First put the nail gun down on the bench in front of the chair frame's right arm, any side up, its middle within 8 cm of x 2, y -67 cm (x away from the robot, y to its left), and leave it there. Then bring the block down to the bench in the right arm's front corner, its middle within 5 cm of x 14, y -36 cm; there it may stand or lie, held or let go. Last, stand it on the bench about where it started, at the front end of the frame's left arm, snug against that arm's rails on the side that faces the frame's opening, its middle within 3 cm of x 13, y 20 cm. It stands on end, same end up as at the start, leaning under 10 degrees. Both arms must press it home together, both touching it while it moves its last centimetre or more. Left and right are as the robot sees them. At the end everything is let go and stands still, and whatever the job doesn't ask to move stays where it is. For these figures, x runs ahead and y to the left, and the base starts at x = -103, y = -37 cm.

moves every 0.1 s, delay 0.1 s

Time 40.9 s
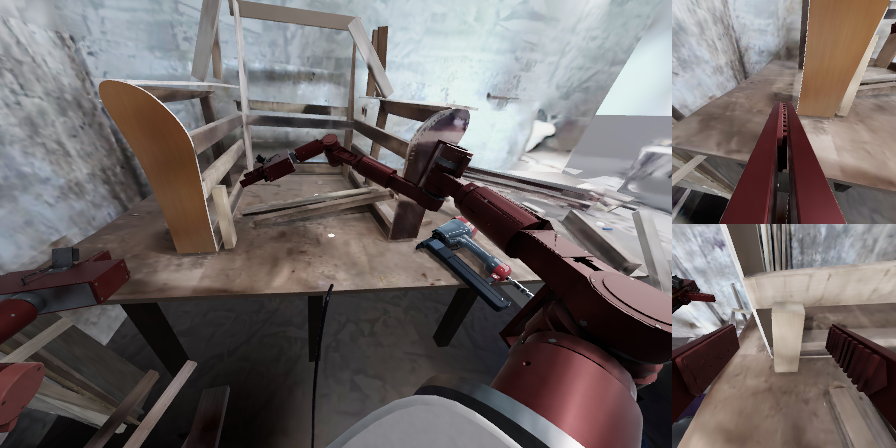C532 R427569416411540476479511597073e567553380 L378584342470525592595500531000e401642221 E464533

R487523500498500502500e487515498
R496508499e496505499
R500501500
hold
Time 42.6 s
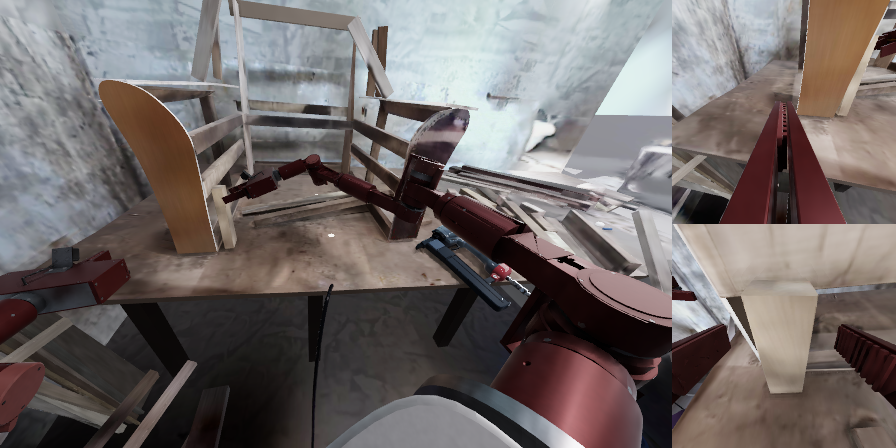C532 R414580413410536475478513597088e554561378 L378584342470525592595500531000e401642221 E464533

R495501498
R495501498
R496501498
R497501499
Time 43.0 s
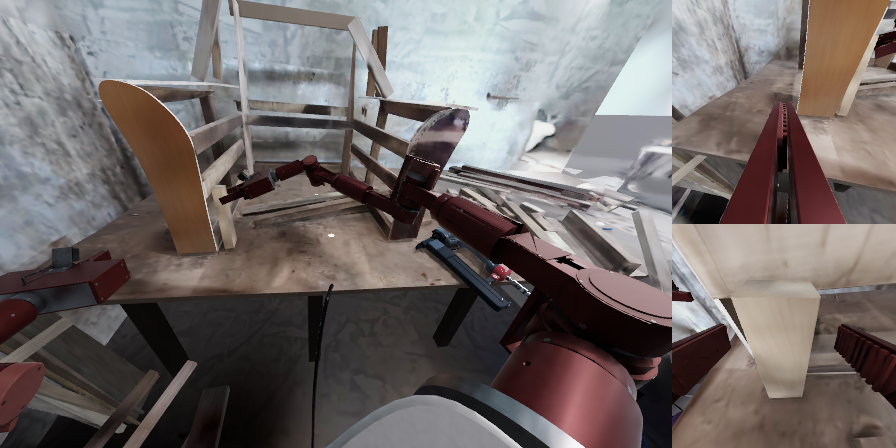C532 R412581413410536474478514597088e551561377 L378584342470525592595500531000e401642221 E464533

R497501499
R497501499500500499500
R496501499
R496501498
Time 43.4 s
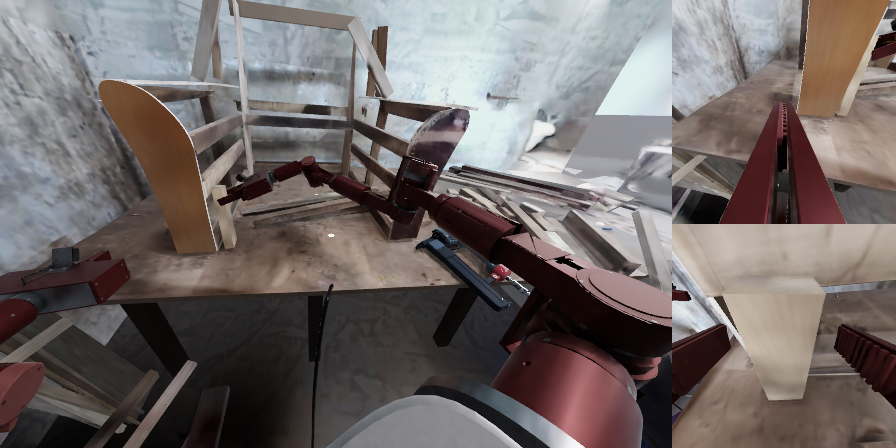C532 R411582413410536474478514597088e550561376 L378584342470525592595500531000e401642221 E464533

R496500498
R497501499
R497501499
R497501499
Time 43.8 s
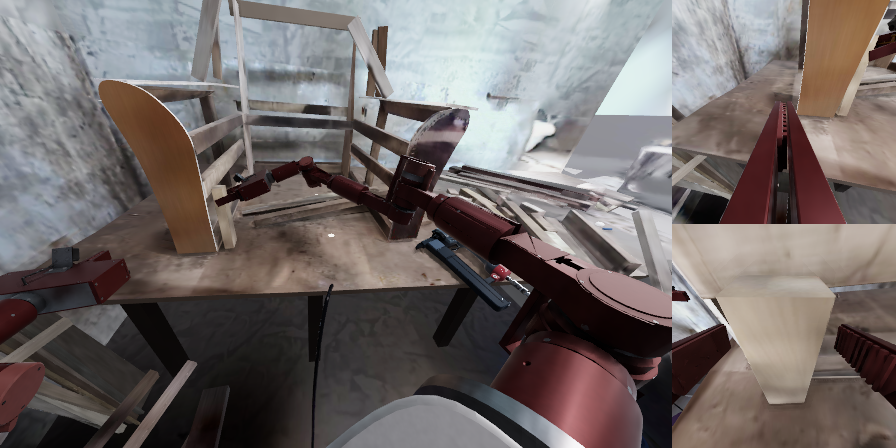C532 R409582412411537474478514597088e548561376 L378584342470525592595500531000e401642221 E464533

R496501498
R497500499
hold
hold
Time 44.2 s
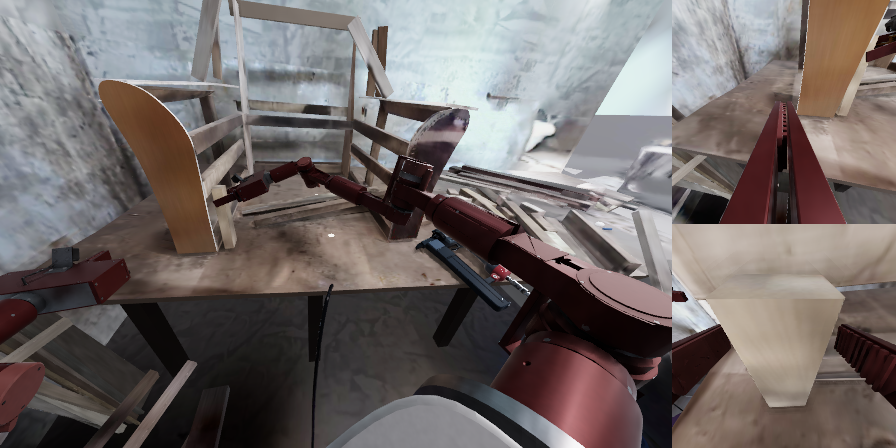C532 R408583412411537474478514597088e547561375 L378584342470525592595500531000e401642221 E464533

hold
hold
R500500500500500500460
R501500500500500500460
R500499500500500500460
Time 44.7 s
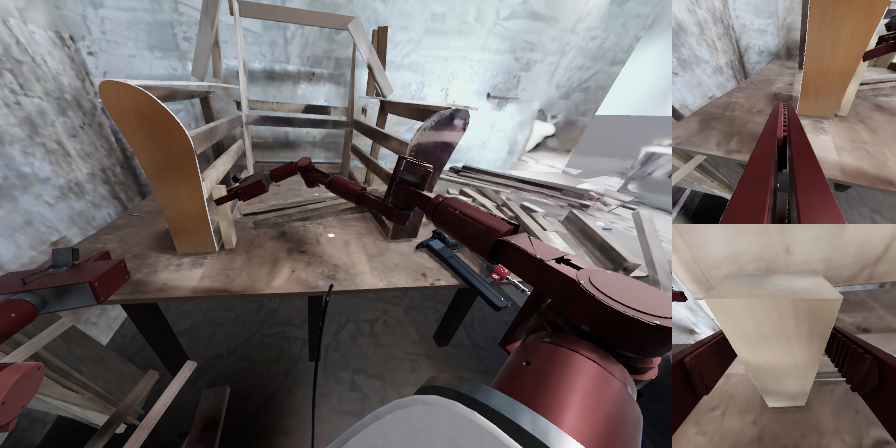C532 R408583412411537474478514597060e547561375 L378584342470525592595500531000e401642221 E464533

R500499500500500500460
R500499500500500500460
R500499500500500500460
hold
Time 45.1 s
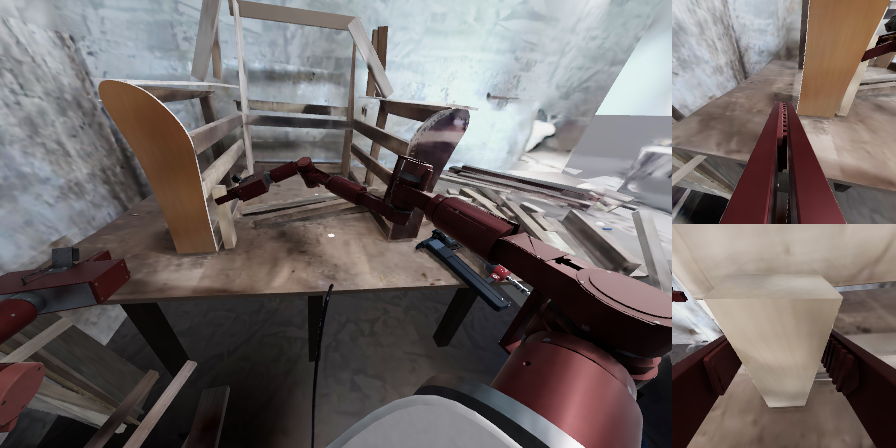C532 R408583412411537474478514597052e547561375 L378584342470525592595500531000e401642221 E464533

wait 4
R506491501
R511482502
R513479503
R513479503
R507488502
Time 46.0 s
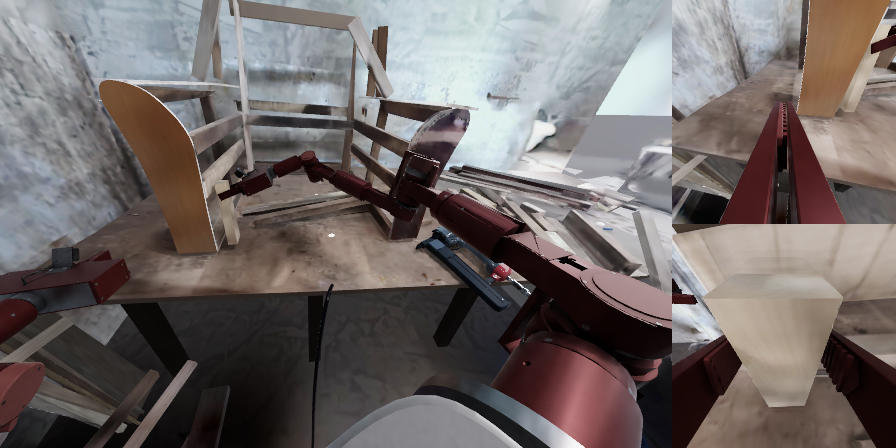C532 R412577412411538474478514596052e550558376 L378584342470525592595500531000e401642221 E464533

R502496501
hold
hold
hold
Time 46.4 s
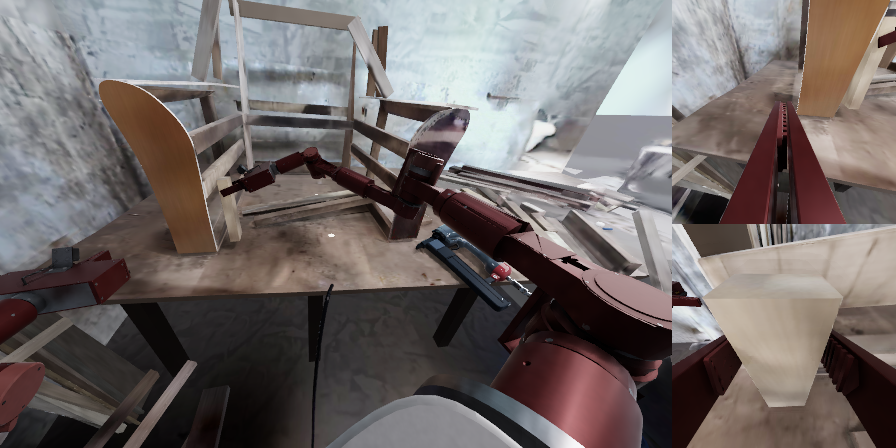C532 R413575412411538474477514596052e552557377 L378584342470525592595500531000e401642221 E464533

hold
Re502500500
R501499499500501499490e503497501
R502498497501501497490e505493501
R504498498502501495490e506490501
R506498497503502493490e508486501
R508498497504503492490e511483501
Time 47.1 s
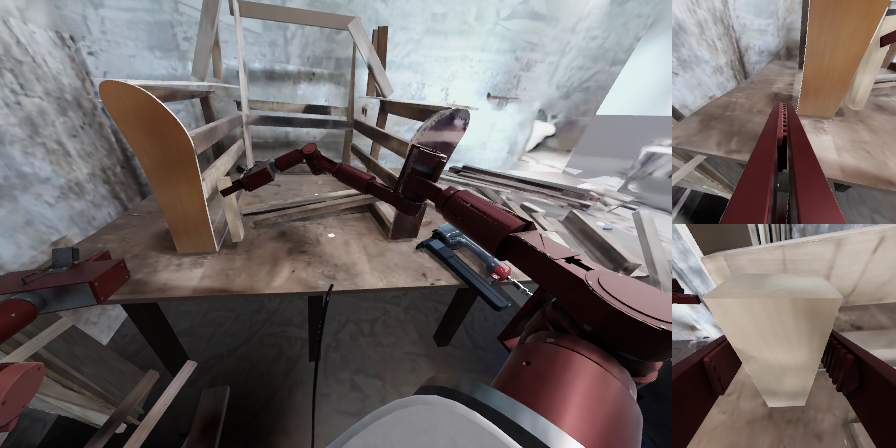C532 R414575411413543476480514597052e553554377 L378584342470525592595500531000e401642221 E464533

R510497499504504491490e513480501
R513498500505506490490e514478500
R516498501506507490490e517475500
R519500504506508489490e517474498
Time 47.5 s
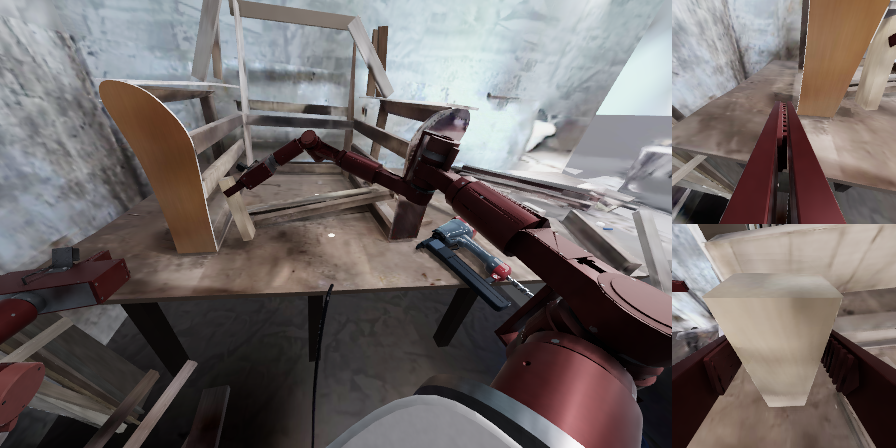C532 R419575411419556485489510599052e558546377 L378584342470525592595500531000e401642221 E464533

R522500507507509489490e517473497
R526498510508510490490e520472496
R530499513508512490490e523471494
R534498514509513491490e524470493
